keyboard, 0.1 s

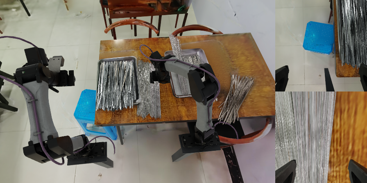R 115 890 551, -4 99 14, 100 4 2, 66. L -356 636 410, -2 88 48, 100 0 5, 90. Camera 956, -2 88 48, 100 2 0

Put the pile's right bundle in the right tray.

R> f2
